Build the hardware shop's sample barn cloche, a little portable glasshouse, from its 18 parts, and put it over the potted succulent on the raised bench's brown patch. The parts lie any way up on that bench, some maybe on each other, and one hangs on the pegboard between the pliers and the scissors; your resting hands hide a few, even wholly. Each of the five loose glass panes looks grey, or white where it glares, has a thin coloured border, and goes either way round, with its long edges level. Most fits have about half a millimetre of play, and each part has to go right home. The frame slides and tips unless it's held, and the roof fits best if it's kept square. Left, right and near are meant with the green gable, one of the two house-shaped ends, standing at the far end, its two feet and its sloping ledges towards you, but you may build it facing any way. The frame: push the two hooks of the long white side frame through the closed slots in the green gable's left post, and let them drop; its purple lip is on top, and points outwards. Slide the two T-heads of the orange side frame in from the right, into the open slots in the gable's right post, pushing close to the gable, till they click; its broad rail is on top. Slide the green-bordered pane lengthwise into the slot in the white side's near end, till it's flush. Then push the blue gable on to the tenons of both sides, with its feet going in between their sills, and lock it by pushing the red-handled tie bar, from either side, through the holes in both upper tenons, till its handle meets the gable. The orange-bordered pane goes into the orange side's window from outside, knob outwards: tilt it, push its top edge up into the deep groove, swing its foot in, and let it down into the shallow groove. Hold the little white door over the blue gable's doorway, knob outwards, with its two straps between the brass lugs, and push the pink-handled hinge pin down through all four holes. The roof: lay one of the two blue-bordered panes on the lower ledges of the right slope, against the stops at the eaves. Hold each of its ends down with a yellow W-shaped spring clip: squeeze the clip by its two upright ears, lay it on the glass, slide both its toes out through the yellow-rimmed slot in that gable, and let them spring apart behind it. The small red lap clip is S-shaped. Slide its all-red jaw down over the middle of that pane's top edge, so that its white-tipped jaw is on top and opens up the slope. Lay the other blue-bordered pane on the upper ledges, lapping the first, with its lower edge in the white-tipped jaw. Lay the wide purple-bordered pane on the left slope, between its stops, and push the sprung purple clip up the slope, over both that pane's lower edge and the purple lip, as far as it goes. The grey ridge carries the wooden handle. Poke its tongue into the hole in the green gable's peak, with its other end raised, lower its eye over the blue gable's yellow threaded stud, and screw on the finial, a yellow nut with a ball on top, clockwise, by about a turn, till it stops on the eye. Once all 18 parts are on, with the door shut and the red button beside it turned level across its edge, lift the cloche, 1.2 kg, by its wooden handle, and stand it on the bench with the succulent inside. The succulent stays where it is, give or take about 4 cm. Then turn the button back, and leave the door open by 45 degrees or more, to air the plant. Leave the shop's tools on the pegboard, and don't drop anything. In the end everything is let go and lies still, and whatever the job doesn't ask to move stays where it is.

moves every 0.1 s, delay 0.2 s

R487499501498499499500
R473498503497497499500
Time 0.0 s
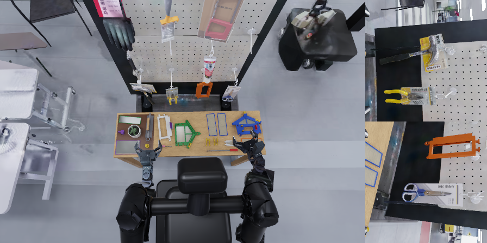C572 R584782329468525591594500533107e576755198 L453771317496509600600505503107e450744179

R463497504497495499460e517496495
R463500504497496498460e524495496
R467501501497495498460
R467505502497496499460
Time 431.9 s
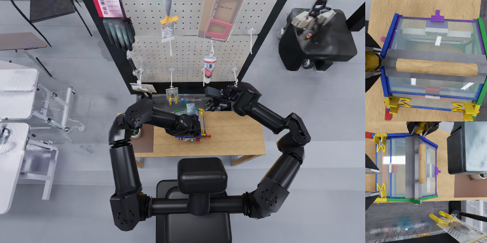C572 R536766358450587497494500600025e614707295 L513786324498600505600502508026e450675306

L501500501500506500500
hold
hold
hold
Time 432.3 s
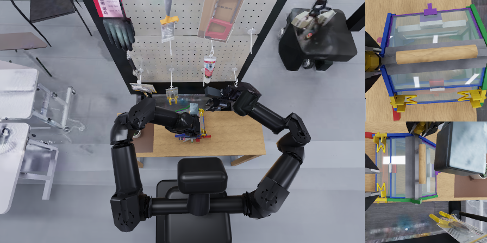C572 R536766358450587497494500600025e614707295 L513786324498600505600502499026e452673306

L501500501502496499490
L500500500503492499490
L500500498501490499490
L500500498500489500490
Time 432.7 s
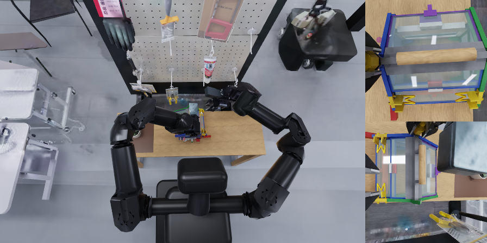C572 R536766358450587497494500600025e614707295 L513786325498600508600501504026e452673306

L500500499500487500490e502500500
L500500499500485500490
L500500499500485500490
L500500498500484500490
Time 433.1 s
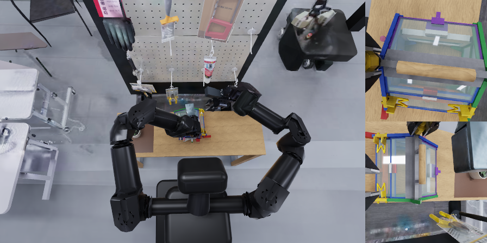C572 R536766358450587497494500600025e614707295 L513785325497600508596501527026e452673306

L500500498500483500490
L500500498499483500490e494516503
L501500498499484500490e492520503
L501501498499483499490
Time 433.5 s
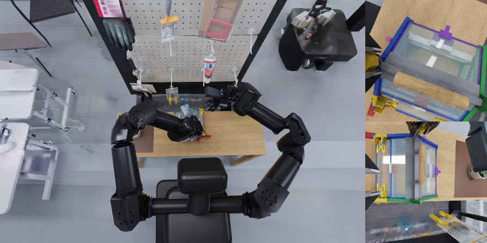C572 R536766358450587497494500600025e614707295 L513785325495600507588501547026e452676306

L500501498500483499490
L500500498500484500490
L500500498499485500490e497519502
L501501499499486500490e497521502
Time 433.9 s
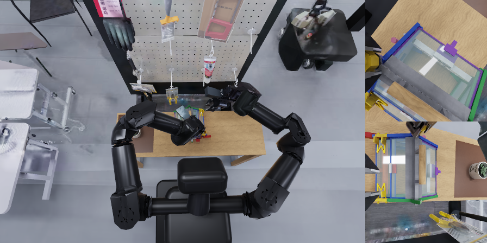C572 R536766358450587497494500600025e614707295 L513785325493600505572501569026e450683307

L501501498499487499490
L501501499500488500490
L501501499500493500490
hold
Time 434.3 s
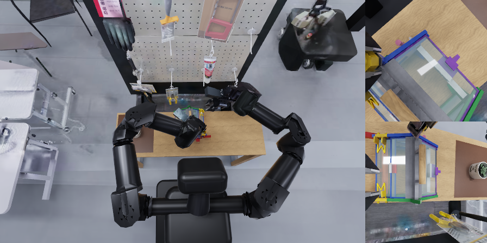C572 R536766358450587497494500600025e614707295 L513785324492600504560501580026e450687308

hold
hold
L500501500500505499506
L501501500500510499500
L500501501500513500500
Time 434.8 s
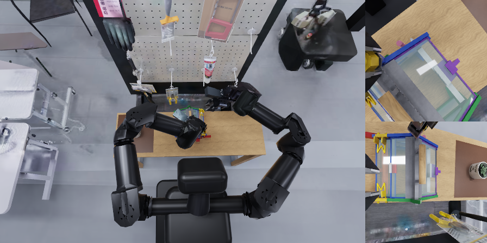C572 R536766358450587497494500600025e614707295 L513785324493600504562501578026e450687308

L500501501500514500500
L499501501500515500500e493497499
L499501501500517500500e494496499
L500501500500517500500
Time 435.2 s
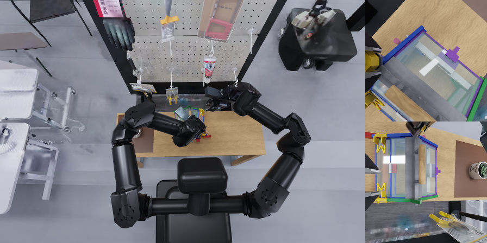C572 R536766358450587497494500600025e614707295 L513785325494600505576501565026e449685307

L499501501500517500500
L499501501500517500500
L499501501500517500500
L499501501500517500500e506484498
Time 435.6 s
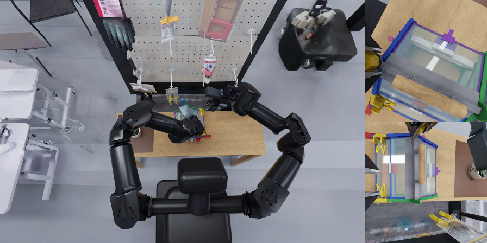C572 R536766358450587497494500600025e614707295 L513786324496600507592501540026e448681307

L499501501500516500500e509482498
L499500502501515501500
L499500501501515500500
L499501501500513500500
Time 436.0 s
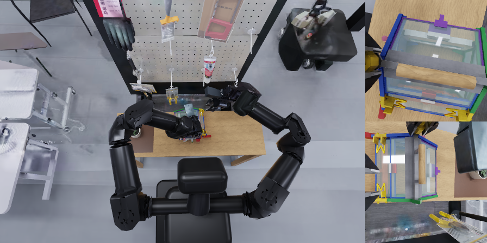C572 R536766358450587497494500600025e614707295 L513786325497600507598501519026e449676306

L499501501500511500500e509489498
L500500501500506500500e509490498
hold
hold
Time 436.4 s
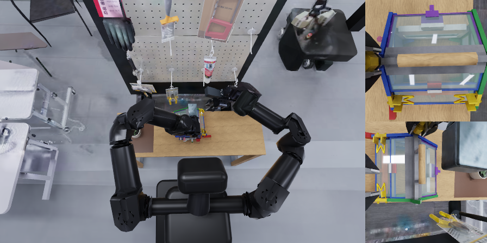C572 R536766358450587497494500600025e614707295 L513786325499600508600501504026e451674306

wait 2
L500500500500496500490
L500500500500491500490
L500500499500488500490
L500500499500487500490
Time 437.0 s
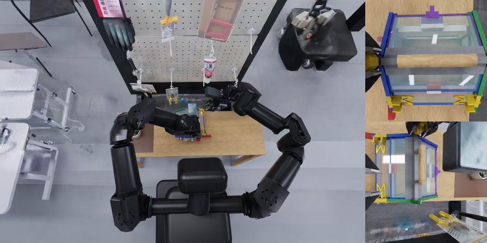C572 R536766358450587497494500600025e614707295 L513786325498600508599501510026e452673306

L500500499500486500490
L500500499500485500490
L500500499500485500490
L501500499500484500490
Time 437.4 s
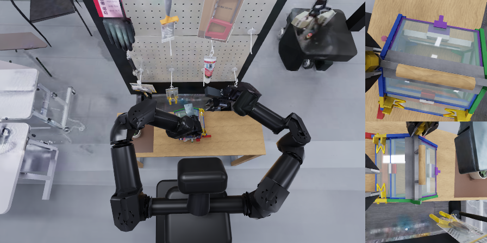C572 R536766358450587497494500600025e614707295 L513786325496600507595501531026e452675306

L501500499500484499490
L501500499500484499490
L501500499500484500490e493519503
L501500499500484500490e493522503
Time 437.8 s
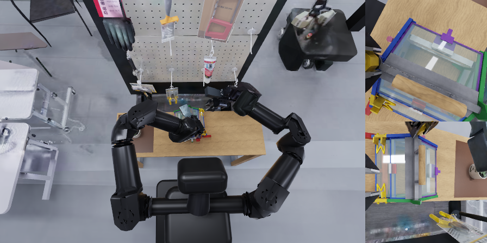C572 R536766358450587497494500600025e614707295 L513786325495600506585501553026e452678307

L501501497499484499490
L501501498500485499490
L501500499500486499490
L501500499500487500490
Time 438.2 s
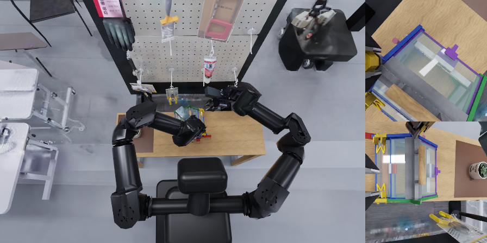C572 R536766358450587497494500600025e614707295 L513785325493600505570501572026e451685307

L501501499500488500490e499519501
L501501499500489500490e497520500
L501501498499494499490
hold
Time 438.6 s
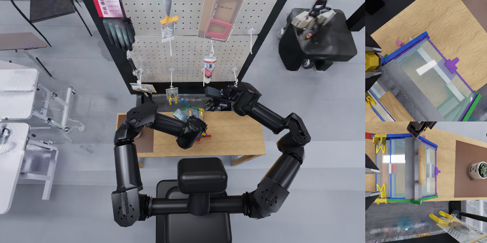C572 R536766358450587497494500600025e614707295 L513785325492600504555501583026e451689308

hold
hold
hold
L500500500500500500514
L501499500500500500514
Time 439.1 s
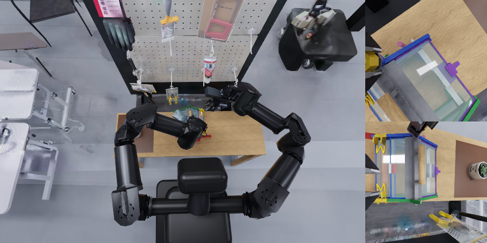C572 R536766358450587497494500600025e614707295 L513785325492600504555501584027e450691308

L501498499497500496511
L502496498494501491500
L500497499496496494500
L500499498499492499500
